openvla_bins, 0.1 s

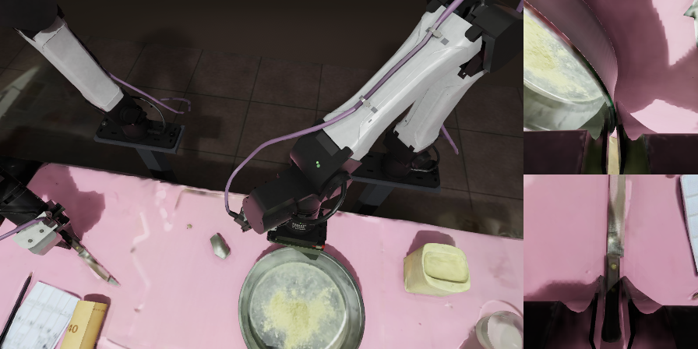R -394 138 632, 49 72 49, -60 69 -41, 18. L 94 151 593, -5 71 70, 18 -68 71, 6. Camera 637, 0 -49 -87

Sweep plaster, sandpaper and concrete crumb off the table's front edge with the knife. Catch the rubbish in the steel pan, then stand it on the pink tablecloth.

128 127 126 128 128 128 0 127 123 125 129 129 128 0
